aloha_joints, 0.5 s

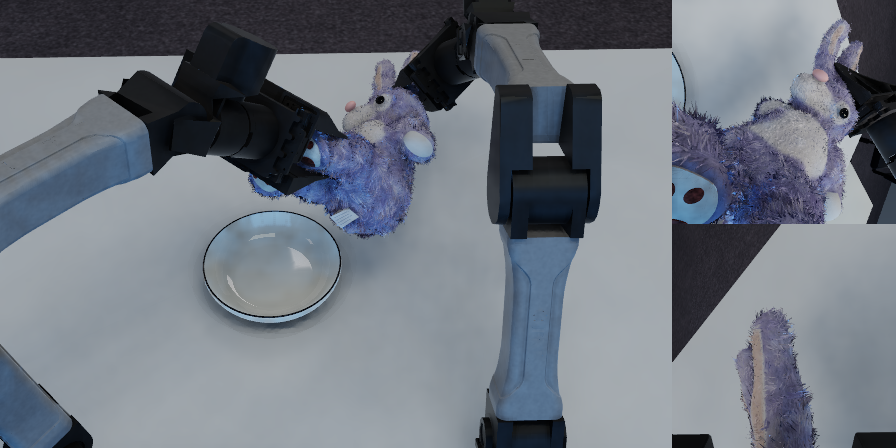R joints 1 117 100 -31 -22 47, 514 -145 144, 61 39 -69, -35 -64 -68, 20. L joints -42 81 76 -36 -4 -91, 286 -50 246, 61 -46 -65, 50 -42 76, 44. Camera -416 -58 913, 67 0 -74, 0 -100 0
[-0.729, 1.405, 1.323, -0.626, -0.068, -1.585, 0.60, 0.016, 2.043, 1.740, -0.533, -0.389, 0.814, 0.26]

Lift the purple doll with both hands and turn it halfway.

[-0.204, 1.439, 1.402, -0.935, 0.693, -0.766, 0.00, 0.190, 1.547, 1.162, -0.309, 0.147, 1.238, 0.00]
